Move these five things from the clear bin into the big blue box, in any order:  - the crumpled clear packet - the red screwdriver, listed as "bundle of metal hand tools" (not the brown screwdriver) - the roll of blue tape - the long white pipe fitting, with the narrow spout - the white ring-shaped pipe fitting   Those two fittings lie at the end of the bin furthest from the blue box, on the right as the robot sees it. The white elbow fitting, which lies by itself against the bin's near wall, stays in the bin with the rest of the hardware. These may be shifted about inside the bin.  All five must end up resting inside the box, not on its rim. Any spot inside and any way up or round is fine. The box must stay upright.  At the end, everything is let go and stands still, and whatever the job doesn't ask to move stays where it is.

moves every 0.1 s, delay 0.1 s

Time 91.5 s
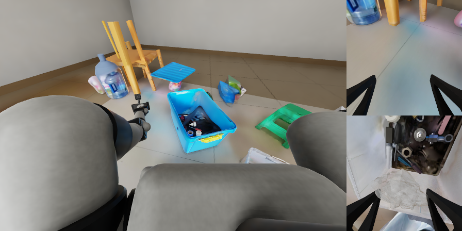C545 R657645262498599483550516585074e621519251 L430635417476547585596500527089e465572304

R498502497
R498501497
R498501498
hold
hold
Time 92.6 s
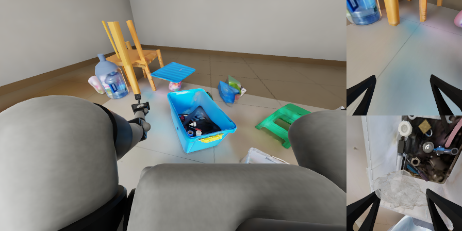C545 R650638263486597479547525584073e620515249 L430635417476547585596500527089e465572304

R479492526501497512490
R476495525501497512490
R476492526501497511490
R475490531502497511490
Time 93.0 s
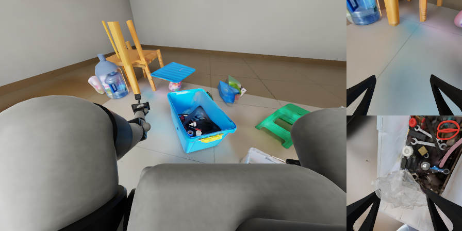C545 R640635272470593478540533586073e620513249 L430635417476547585596500527089e465572304

R485494521502498507490
R482494520502497507490
R478492522502496507490
R472489530503496509490
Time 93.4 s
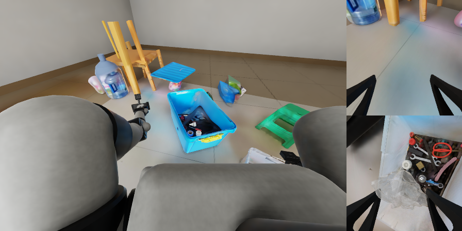C545 R633632279462590477534536587073e620514250 L430635417476547585596500527089e465572304

R481492523503497506490
R483492520502497504490
R479490523502496504490
R472488529503495505490
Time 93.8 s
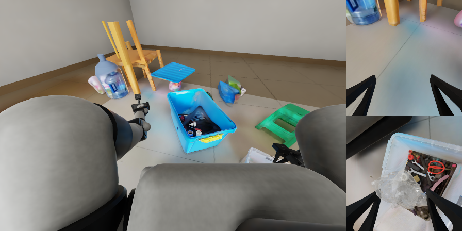C545 R624628287456587477527537589073e620514250 L430635417476547585596500527089e465572304

R482492521503497503490
R483491519503497501490
R480489522503496500490
R474485528505494500490
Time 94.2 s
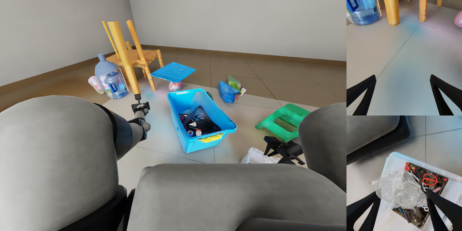C545 R615625295453586478522535591072e620514250 L430635417476547585596500527089e465572304

R485490521504496500490
R485490518504496498490
R482488521504496496490
R475484527506494496490
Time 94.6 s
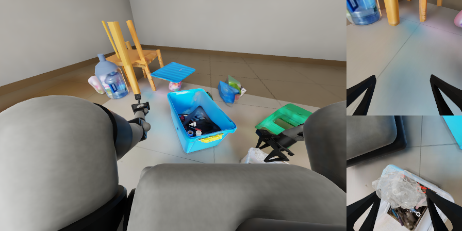C545 R609621302455587479519532593072e620513250 L430635417476547585596500527089e465572304

R486489520505496497490
R485489519505496497490
R482487523506495494490
R474482530508493494490
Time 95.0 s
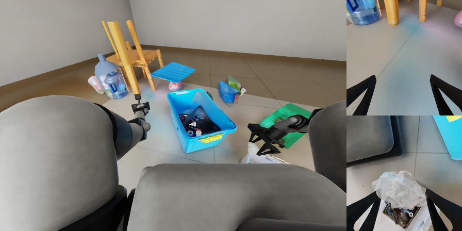C545 R601617308460590480515528595072e620512250 L430635417476547585596500527089e465572304

R484488522507496496490
R486489519506496495490
R483487522506496493490
R473482528508493494490
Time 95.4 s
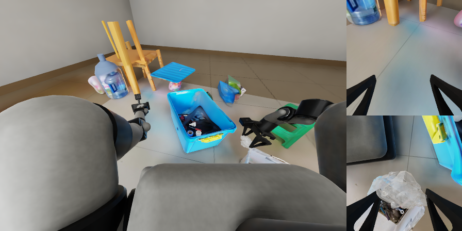C545 R593611317469594485510519598072e620512251 L430635417476547585596500527089e465572304

R483487520506495496490
R484489519505496496490
R482487523506496494490
R473482527507493494490
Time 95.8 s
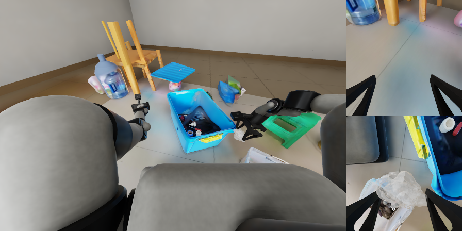C545 R585606325476597490506512599072e620514254 L430635417476547585596500527089e465572304

R482487519505495496490
R482491520505497497490
R479492524505498495490
R472489528506496496490
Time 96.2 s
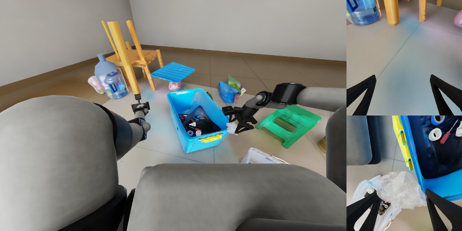C545 R579603331482598494503507600071e620518259 L430635417476547585596500527089e465572304

R471496528505498498490
R474504529504502499490
R479507524503503500490
R482514521501505501490
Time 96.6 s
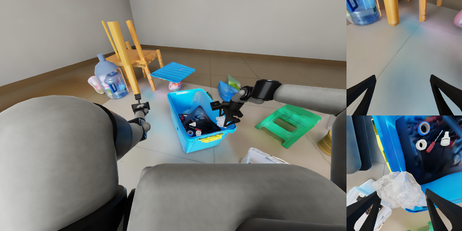C545 R567602342484599499502501600071e618529270 L430635417476547585596500527089e465572304

R484521522500508503490
R483523522500509504490
R484528519499510505490
R486529521499511505490
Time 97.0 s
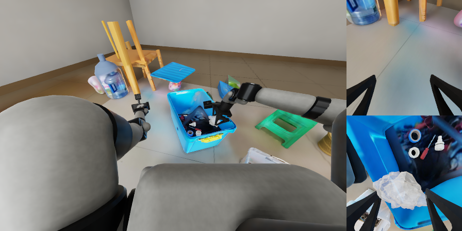C545 R562610348481598499513503599071e615538277 L430635417476547585596500527089e465572304

R487530520499511505490
R486531518498511506490
R486532518498512506490
R487531518498512506490
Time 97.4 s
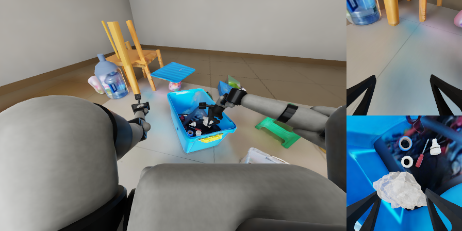C545 R557622357474596501529508595071e609551283 L430635417476547585596500527089e465572304

R485532517498512506490
R485532518498512506490
R485531517498512506490
R485531516498512506490
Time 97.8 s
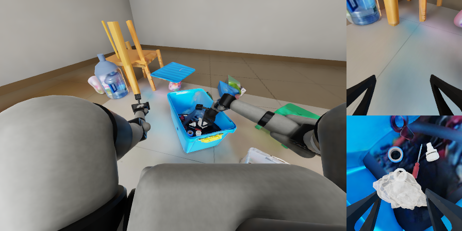C545 R551635363466594502544514589071e601563287 L430635417476547585596500527089e465572304

R486532517498512506490
R488529515498510505490
R488526513498509504490
R489521514500508504490
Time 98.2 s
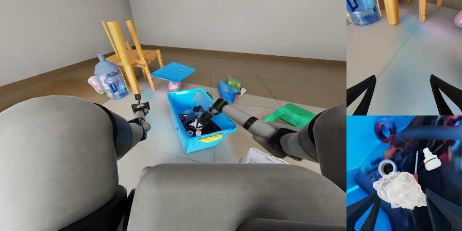C545 R547646368460591503555521581071e593571290 L430635417476547585596500527089e465572304

R492518514500507503490
R494516510500505502490
R496512509501503501490
R497510509
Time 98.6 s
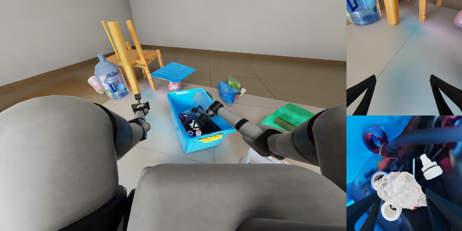C545 R543651372456590506560524576071e587575292 L430635417476547585596500527089e465572304

R499509507
R499508506
R501509505
R502511505
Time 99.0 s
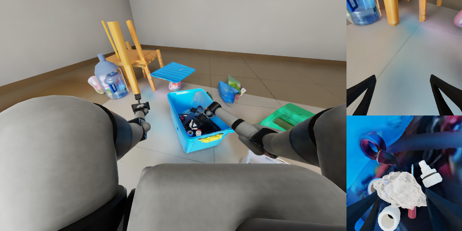C545 R542653374455589507560524577070e584576294 L430635417476547585596500527089e465572304

R503512504
R504511501
R505510498499500498520
R506509496499500498521
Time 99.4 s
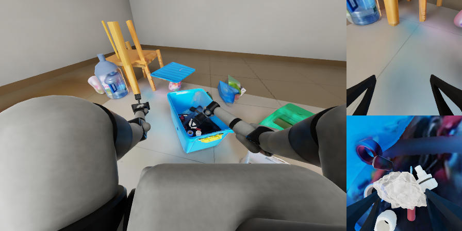C545 R541653377455589508560523577071e581576295 L430635417476547585596500527089e465572304

R506509496499501498519
R503505499
R503502501
R504502501
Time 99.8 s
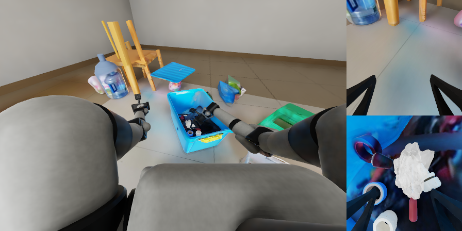C545 R541655375456589507560524576089e581576295 L430635417476547585596500527089e465572304

R503502501
hold
hold
hold
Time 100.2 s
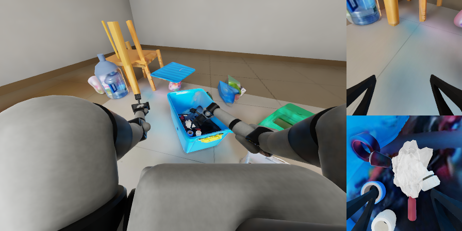C545 R542656375457590507561523576089e582576295 L430635417476547585596500527089e465572304

hold
R503481497
R506462493
R510452492
R513450494
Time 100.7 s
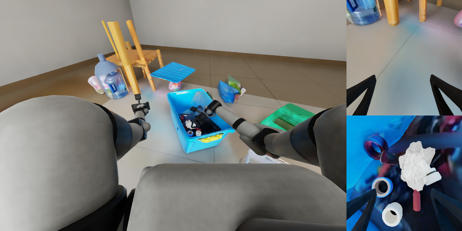C545 R543645373457590507561523576089e588574293 L430635417476547585596500527089e465572304

R511451493
R509452492
R509451492
R509450491
